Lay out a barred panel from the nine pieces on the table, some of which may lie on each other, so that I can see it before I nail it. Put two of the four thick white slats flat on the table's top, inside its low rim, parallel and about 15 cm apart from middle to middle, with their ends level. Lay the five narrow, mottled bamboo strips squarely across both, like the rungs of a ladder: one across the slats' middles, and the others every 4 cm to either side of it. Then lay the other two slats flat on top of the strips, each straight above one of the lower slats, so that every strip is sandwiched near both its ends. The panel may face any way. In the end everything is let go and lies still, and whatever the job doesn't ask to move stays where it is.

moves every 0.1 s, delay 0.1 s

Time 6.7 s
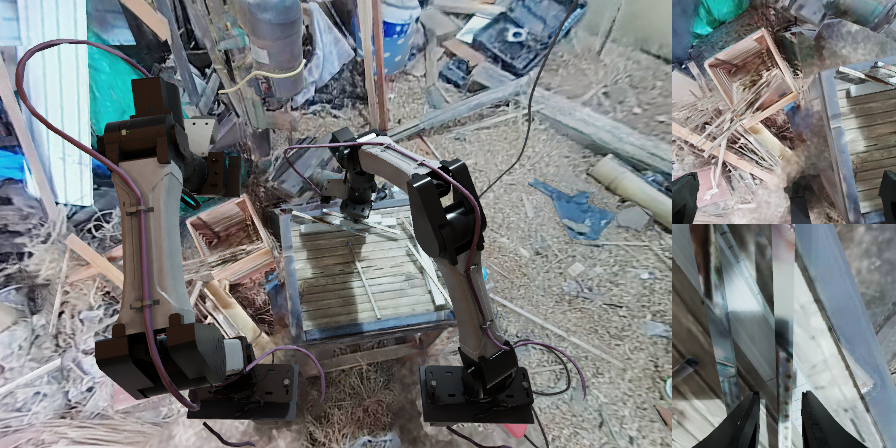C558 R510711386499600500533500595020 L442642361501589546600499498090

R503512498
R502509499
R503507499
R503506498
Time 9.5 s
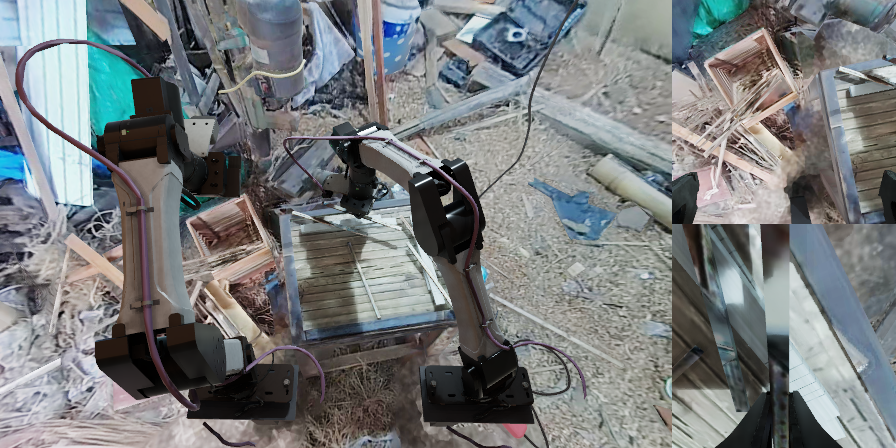C558 R512707386501600497542502591008 L442642361501589546600499498090

R476485474502527501494
R470482469504528502494
R466478470506529503494
R466478472507530504494
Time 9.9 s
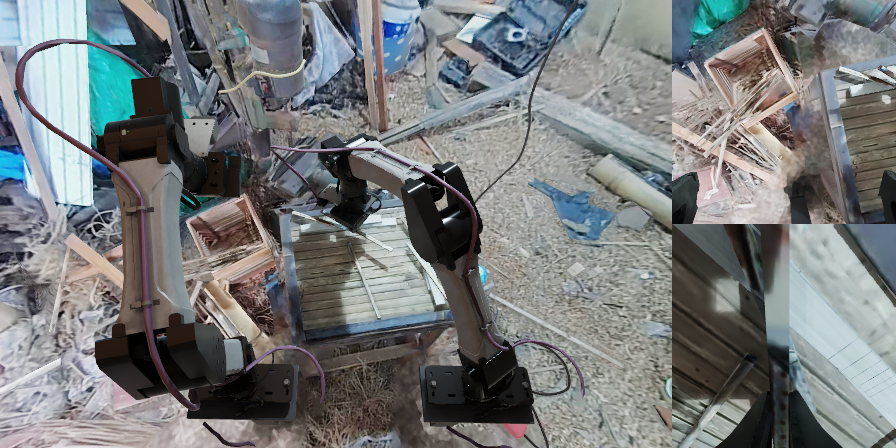C558 R508709377504600493559503580008 L442642361501589546600499498090

R467480474508531504494
R467482472507531504494
R467483472507532504494
R466483472507532504494
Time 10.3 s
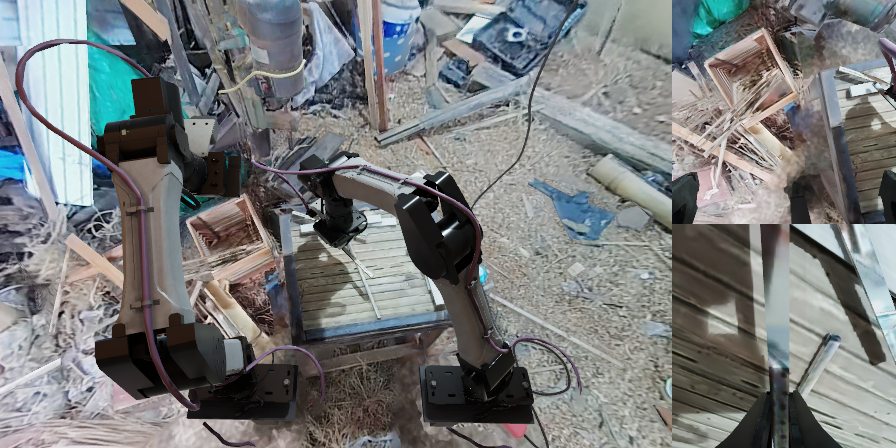C558 R500708363504600494580500561008 L442642361501589546600499498090

R469485476507532504494
R472488479506532505494
R479497488506531505494
R485504495506529505494
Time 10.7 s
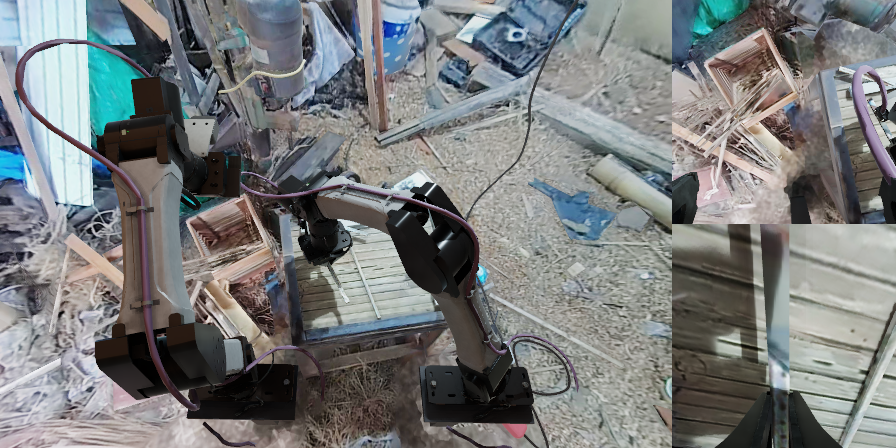C558 R492709353504600494593498538008 L442642361501589546600499498090

R489501502506522505494
R489502506507515505494
R489502507506509505494
R490505505505506504494
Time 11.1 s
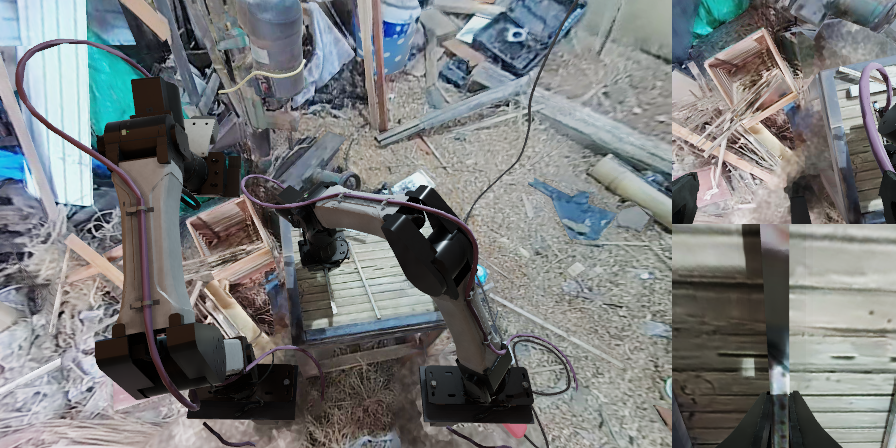C558 R492712351503600495598498519008 L442642361501589546600499498090

R491505504505504504494
R492506504504503503494
R493507503504502502494
R493507503503501502494
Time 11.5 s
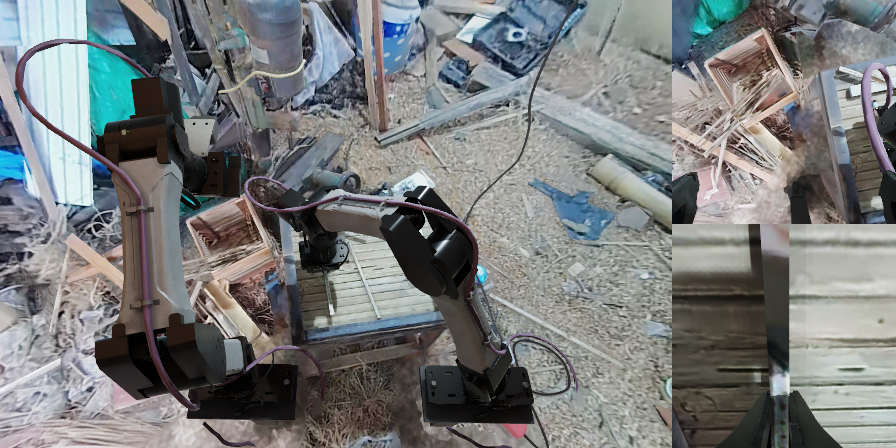C558 R491715352501600497599499515008 L442642361501589546600499498090

R494506502503501502494
R494505502503501502494
R494504502503501501494
R494503502503501501494
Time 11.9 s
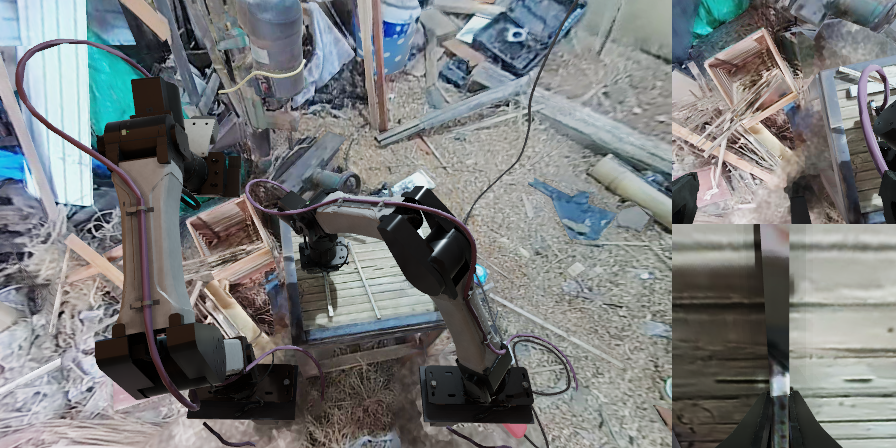C558 R491717352501600497599500515008 L442642361501589546600499498090

R494503502
R494502502
R494501501
R495500501
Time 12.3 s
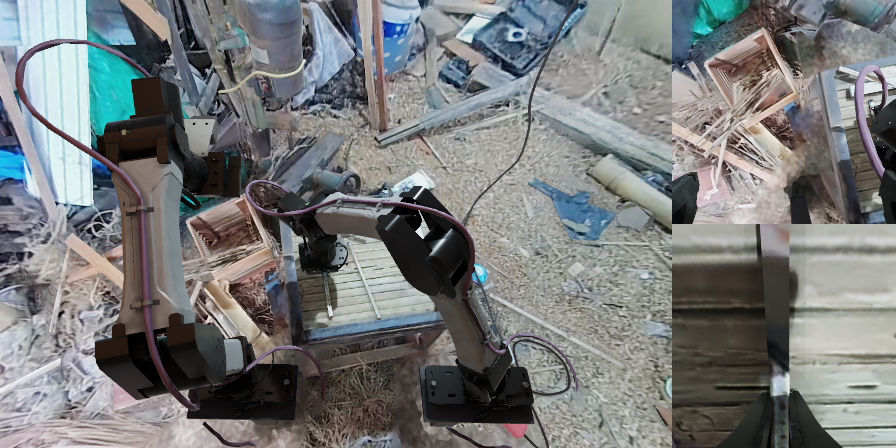C558 R491718352501600497599500515008 L442642361501589546600499498090

R495500501
R495500501
R496499501
R497499501
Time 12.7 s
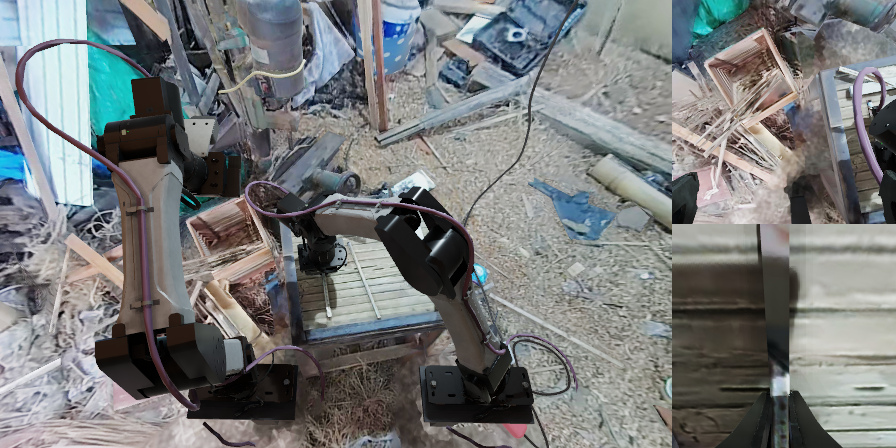C558 R490718352500600498599501514008 L442642361501589546600499498090

R499499502
R501499502
R501499502
R501499501
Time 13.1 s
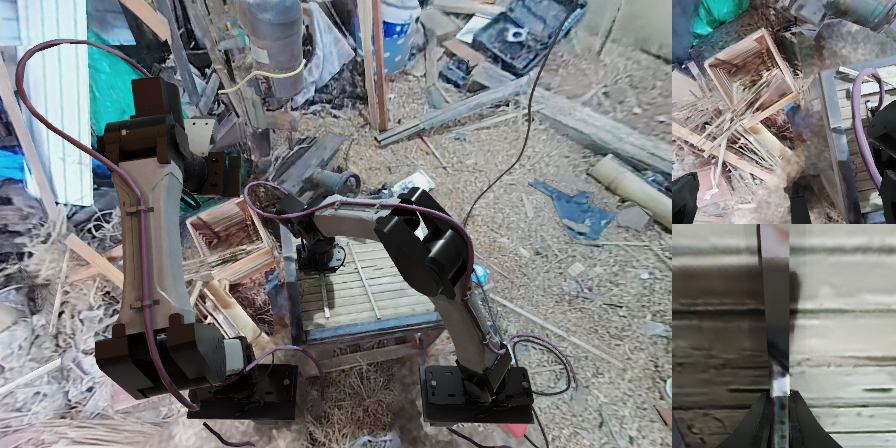C558 R489718352499600499599501514008 L442642361501589546600499498090

R501499501
hold
hold
R500499500500500500516
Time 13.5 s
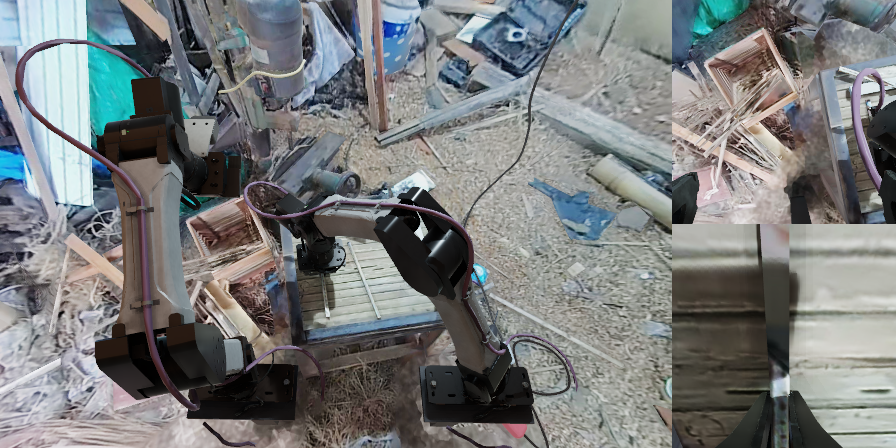C558 R489718352500600499599501514008 L442642361501589546600499498090

R500499500500500501516
R500499500500500501513
hold
R499498501
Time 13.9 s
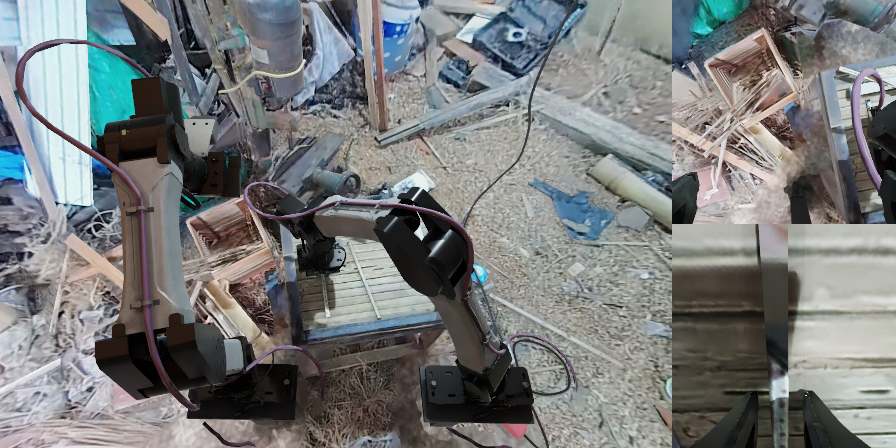C558 R490718352500600499599500514022 L442642361501589546600499498090

R499498501
R499493501
R498487502
R498476502
R498465502500499501500
R496457504501493501500
R496453505501487502500
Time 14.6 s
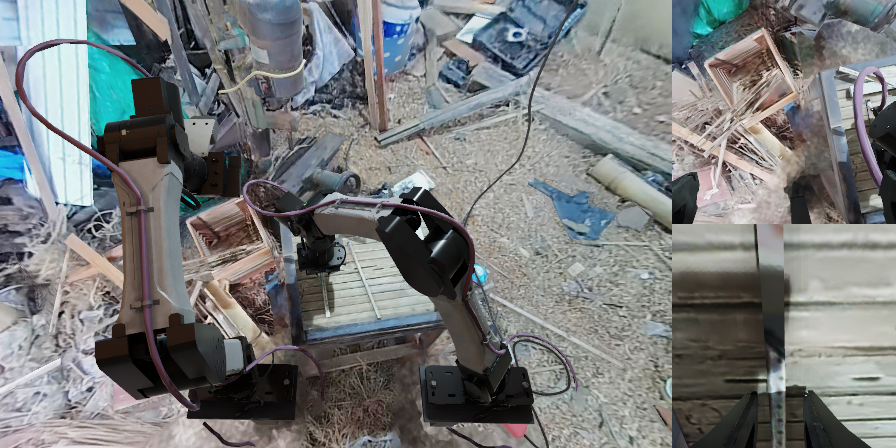C558 R490715352501600499599500514022 L442642361501589546600499498090

R500461508501481501500
R505471510500476500500
R507481516499474499500
R509487524499472499500
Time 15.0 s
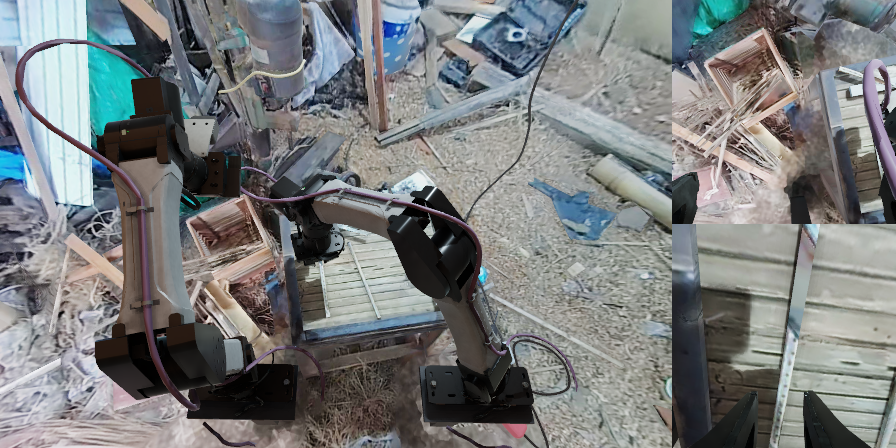C558 R488706354499600500596501528022 L442642361501589546600499498090

R509492530500472499500
R510501529499471498500
R512506527498470497500
R511506527498469497500
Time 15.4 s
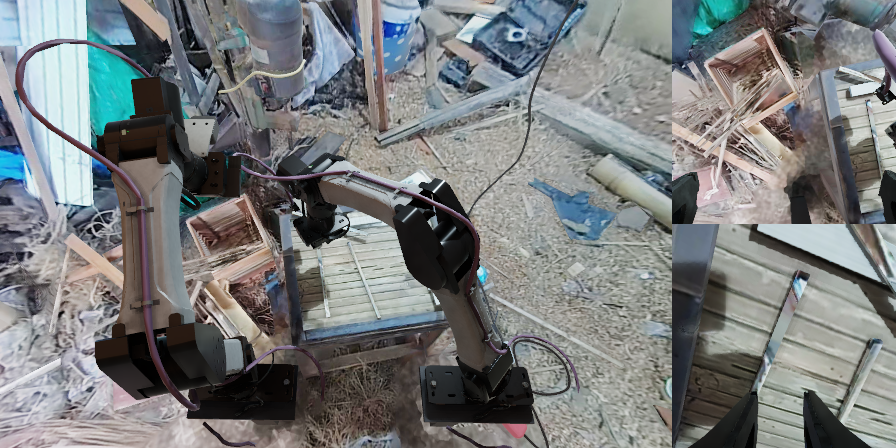C558 R490702364498600502585501553022 L442642361501589546600499498090

R510504529498469498500
R509503529498470498500
R507504519498477498500
R507505515497480498500
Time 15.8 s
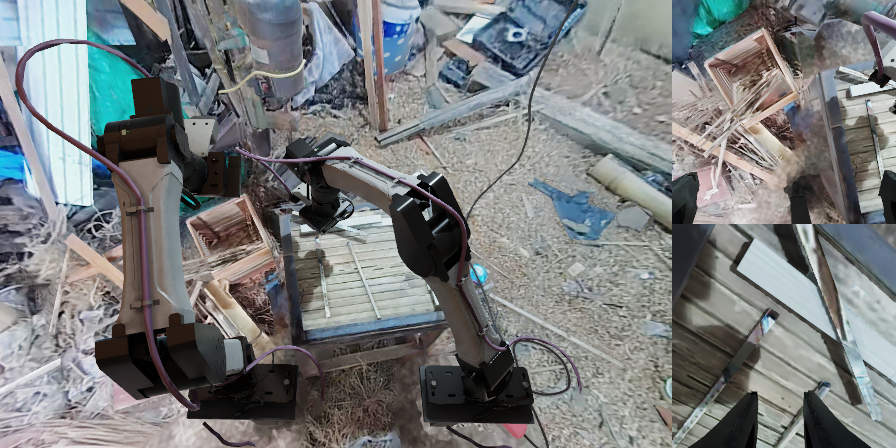C558 R491702374498600502568500573022 L442642361501589546600499498090

R507506511497481498500
R506505514498482498500
R506506512498486499500
R506506510497487499500
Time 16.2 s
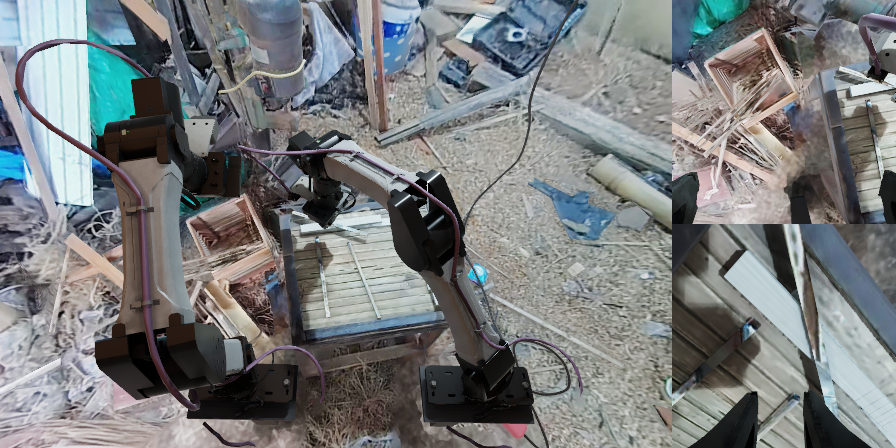C558 R492702378498600502555499584022 L442642361501589546600499498090

R505506509497487499500
R504506509498486499500
R505506509498486499500
R505506506498489499500
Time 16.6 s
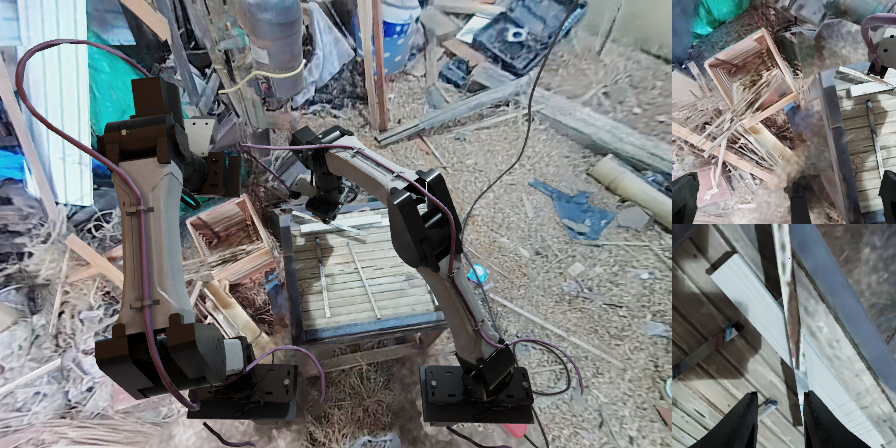C558 R493703381499600502545499590022 L442642361501589546600499498090

R504506506498489499500
R504507504498490499500
R503506504498492499500
R503506502497495499500
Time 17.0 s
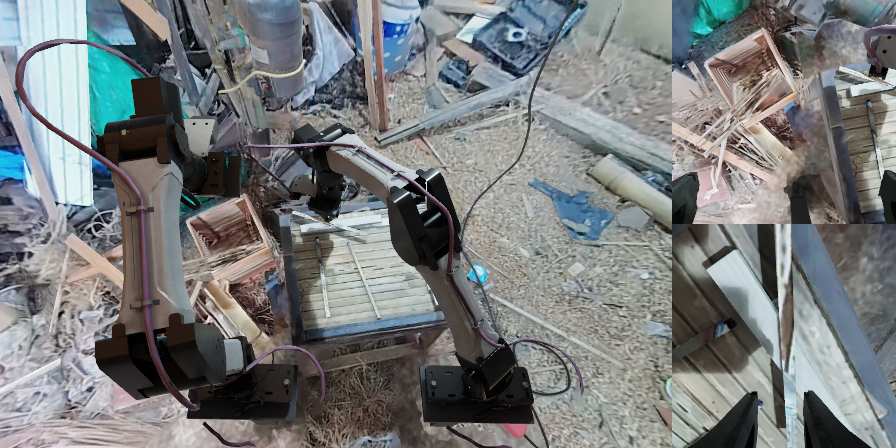C558 R493703383499600502536499593022 L442642361501589546600499498090

R502506502498497499500
R503506501498498499500
R503506501
R503505501
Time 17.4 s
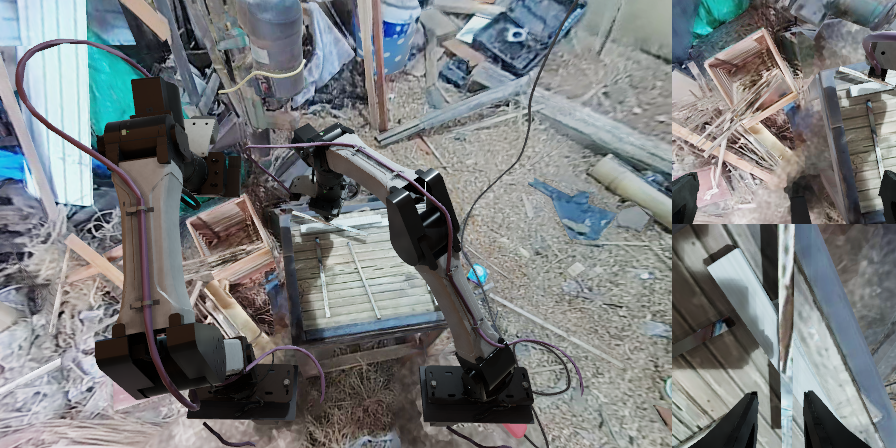C558 R493703383499600502533499595022 L442642361501589546600499498090

R502504501
hold
hold
R498498500
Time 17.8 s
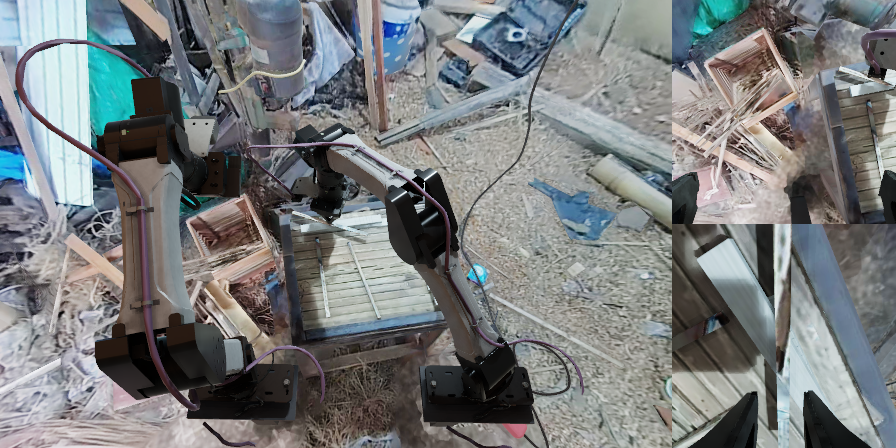C558 R494705383500600500532500595022 L442642361501589546600499498090

R498499500
hold
hold
hold
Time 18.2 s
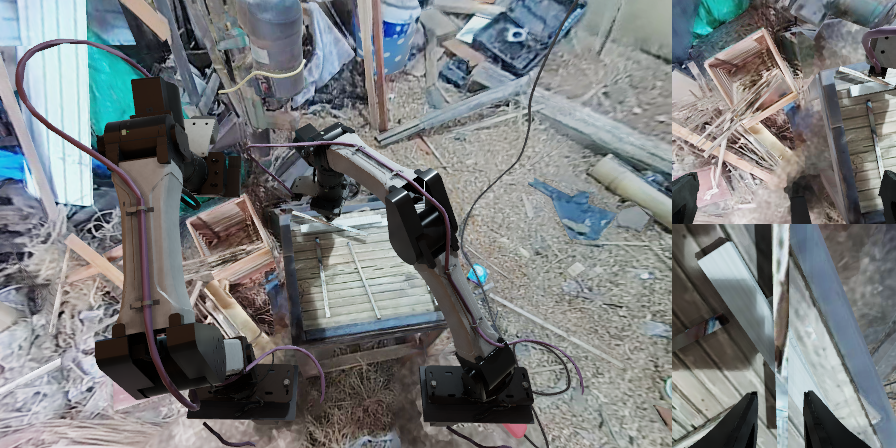C558 R494704384500600500532500595022 L442642361501589546600499498090

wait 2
R501504499
R502507499
R502513499
R501517499
R500515500
R499513501
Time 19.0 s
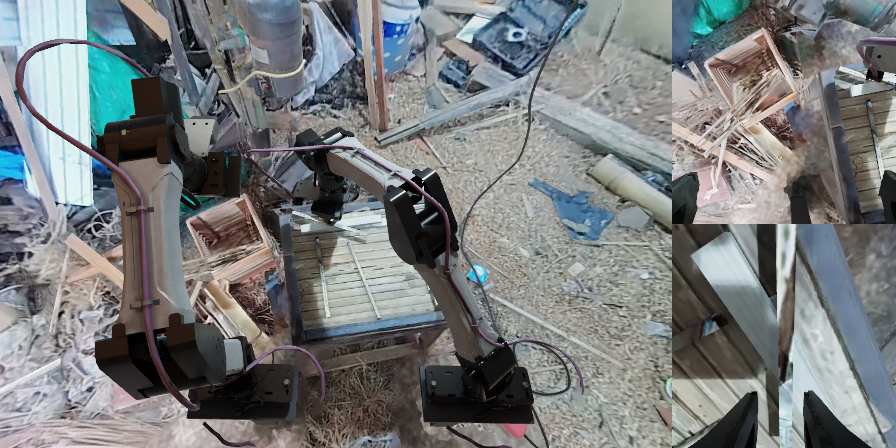C558 R495708383501600499532500595022 L442642361501589546600499498090

R499511501
R499510502
R500511501
R500513500
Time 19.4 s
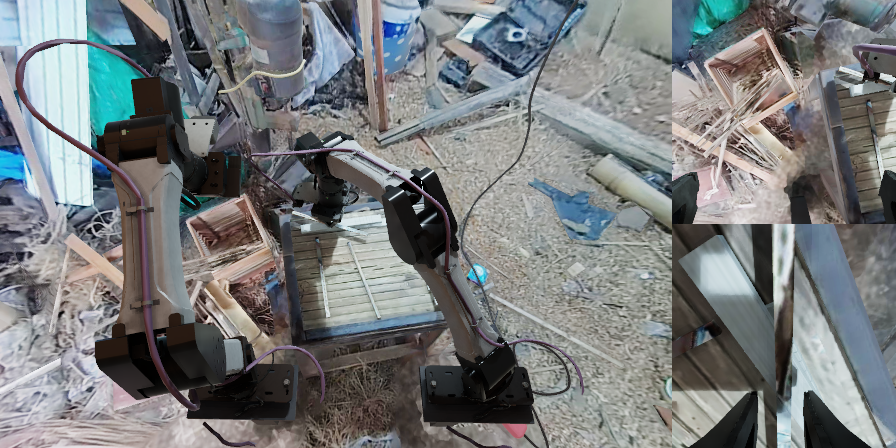C558 R494710383500600500532500595022 L442642361501589546600499498090

R501514499
R500510500
R501507500
R501505499
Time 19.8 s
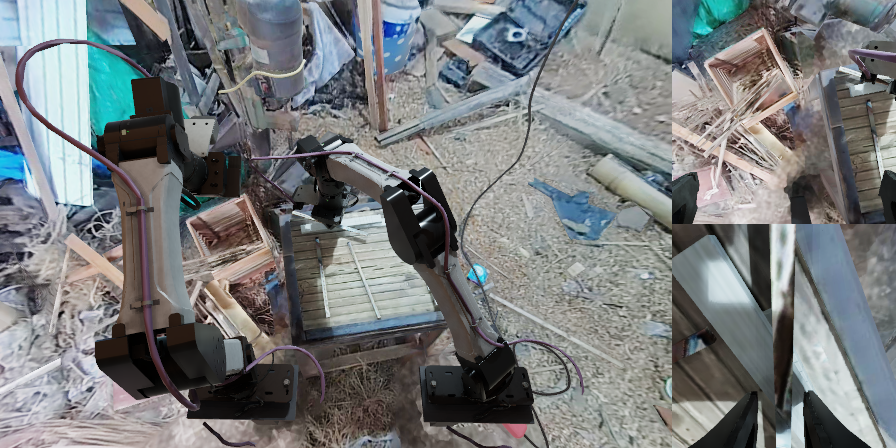C558 R494712383500600500532500595022 L442642361501589546600499498090

R501505499
R501505499
R501504499
R501503499
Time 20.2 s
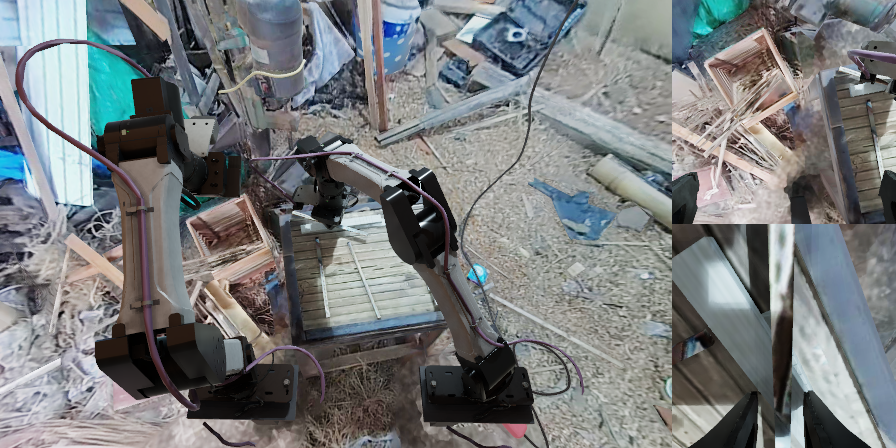C558 R494713383500600501532500595022 L442642361501589546600499498090

R501502499
hold
hold
hold
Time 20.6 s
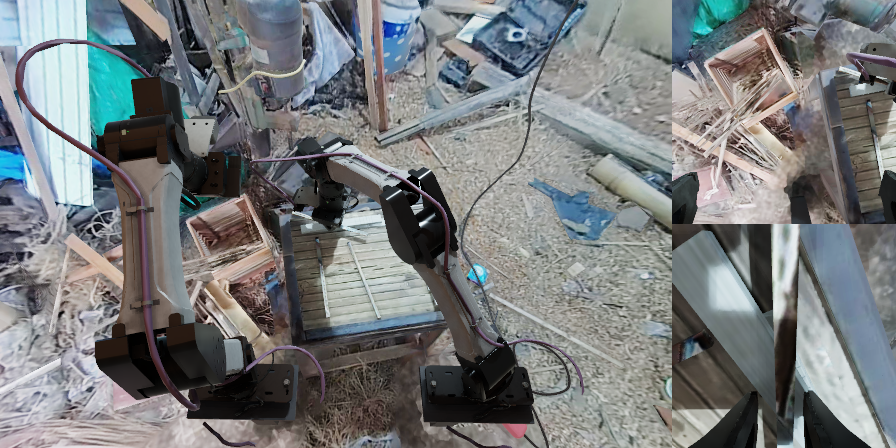C558 R495714383500600500532500595022 L442642361501589546600499498090

hold
R500499500500500500478
R500499500500500500478
R500499499499500500493
R499499499499500500494
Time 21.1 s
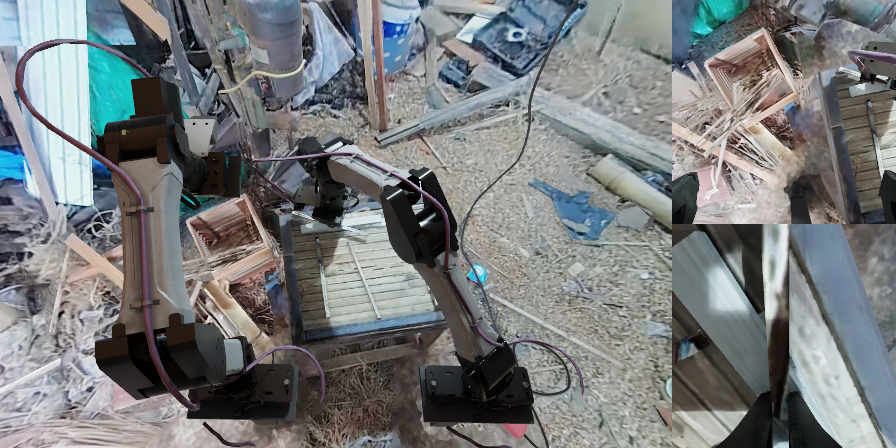C558 R495714383500600500532500595008 L442642361501589546600499498090

R499499499499500500494
hold
R499496500
R498492502
R498485504
R498480503
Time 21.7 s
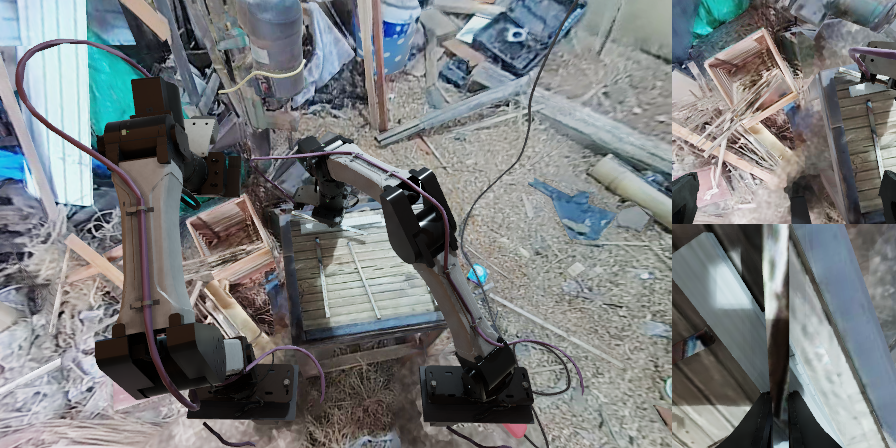C558 R494712383499600499532501595008 L442642361501589546600499498090

R500477501500502499494
R501478499500505499494
R501483497499512499494
R501488495499519499494
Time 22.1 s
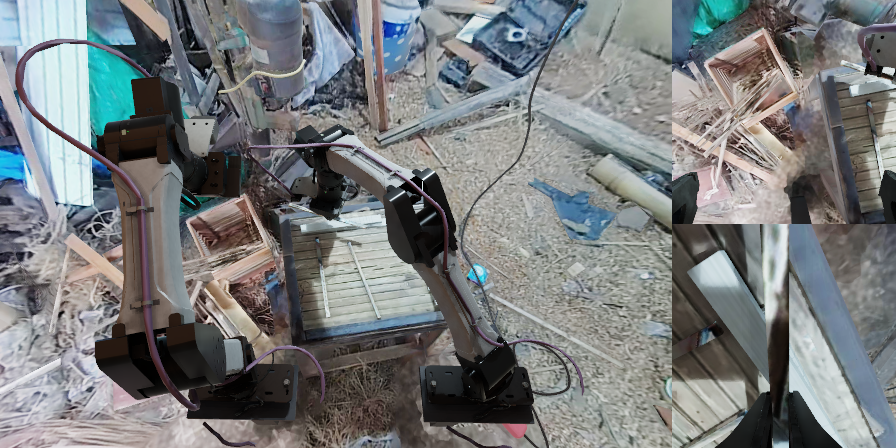C558 R494706384499600500534501594008 L442642361501589546600499498090

R497491488499524499494
R493492482500526500494
R488492471501527500494
R482487464503528501494
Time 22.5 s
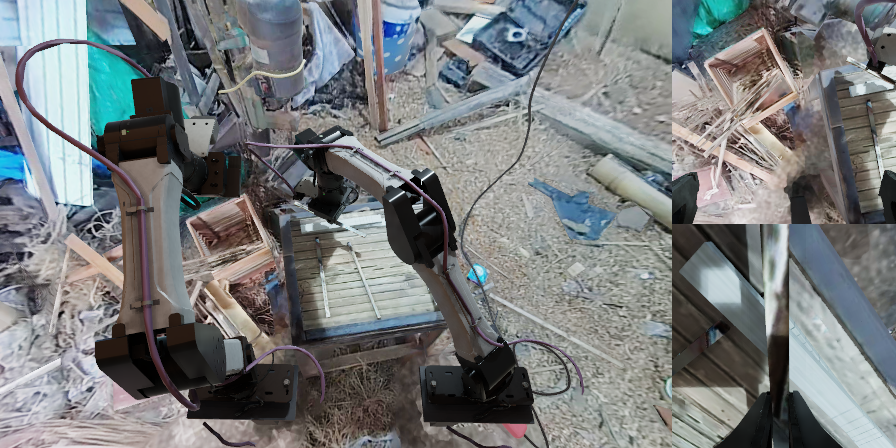C558 R495708380502600495553503585008 L442642361501589546600499498090

R477480466506528503494
R475477469508529504494
R476480470508530504494
R478484469507531504494
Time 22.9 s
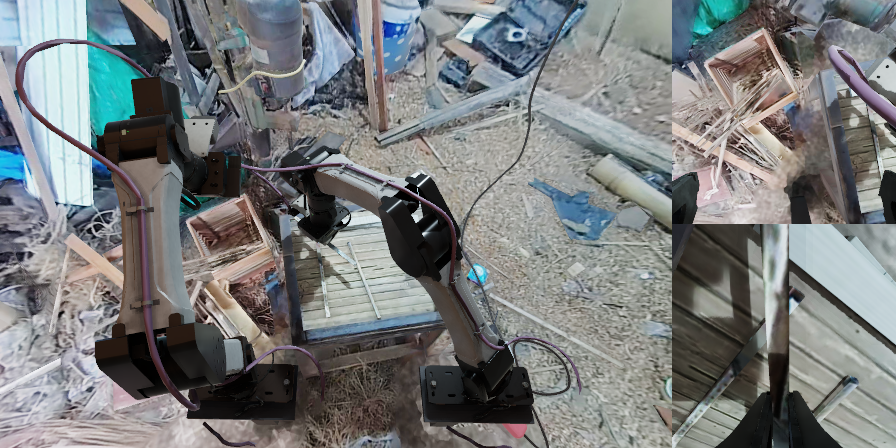C558 R491707366504600494571502570008 L442642361501589546600499498090

R478486469506531504494
R478486469506531504494
R479488473506531504494
R482491476506531504494
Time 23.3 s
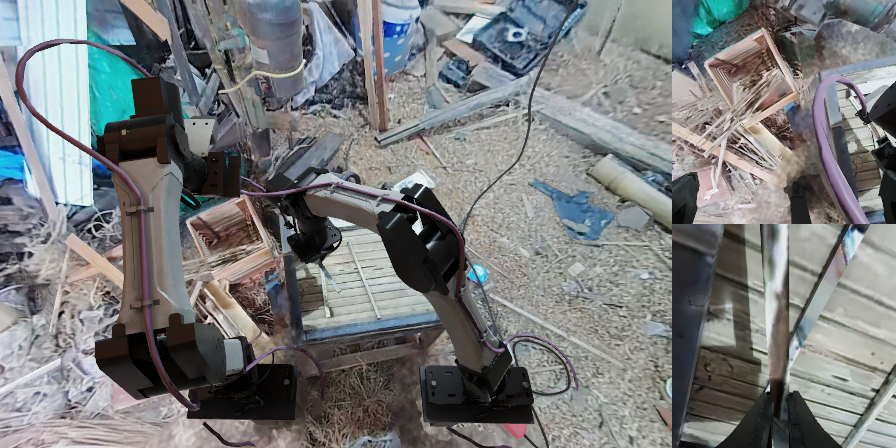C558 R487707355504600494585500552008 L442642361501589546600499498090

R486499485506530504494
R490506493506529504494
R492503501506522504494
R492503505506515504494
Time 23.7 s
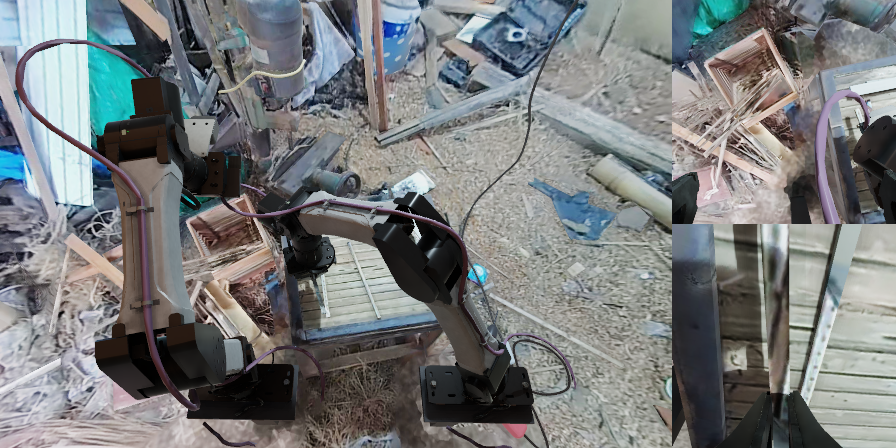C558 R485711346503600494597498525008 L442642361501589546600499498090

R491503506506509504494
R493506505505506503494
R495507503505504502494
R496507503504502502494
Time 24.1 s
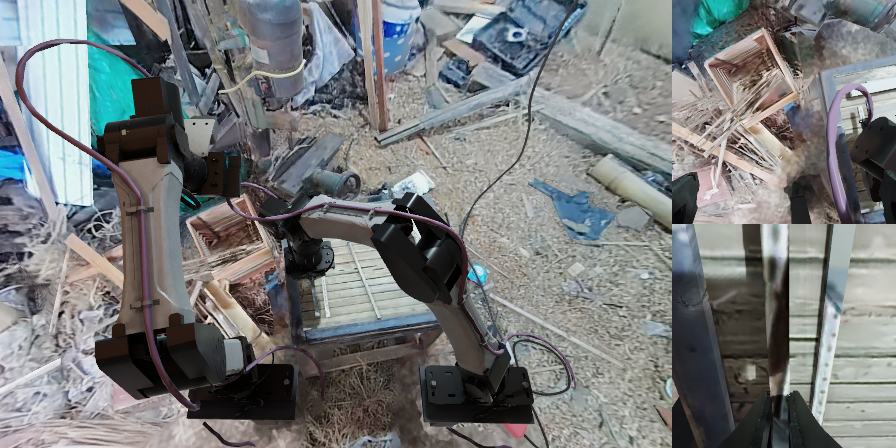C558 R484713347501600496599500516008 L442642361501589546600499498090

R497509502504501501494
R497509502504501501494
R497508502503501500494
R497508502
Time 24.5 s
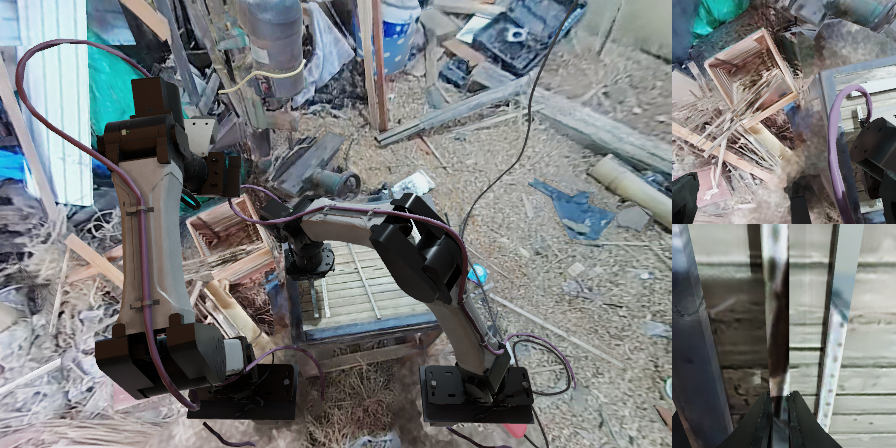C558 R483715347499600497599501515008 L442642361501589546600499498090

R497507502
R497506502
R497504502503501500494
R498503502503500500494
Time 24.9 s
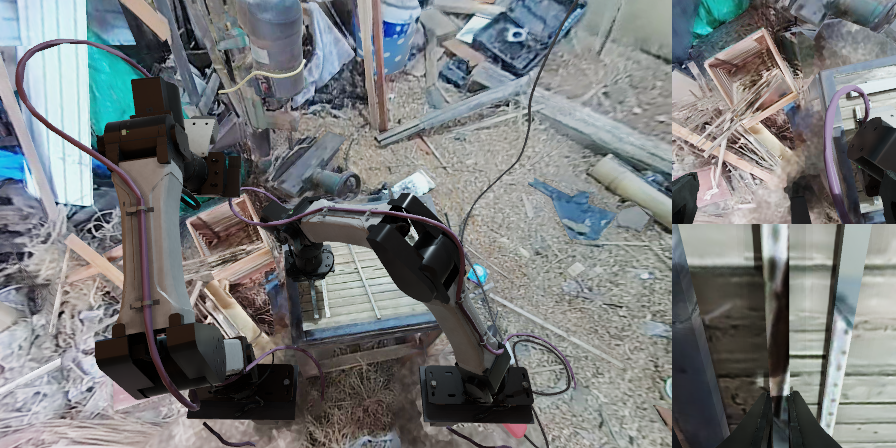C558 R483716347500600497599501514008 L442642361501589546600499498090

R498503501503500500494
R499503501
R499503500
hold
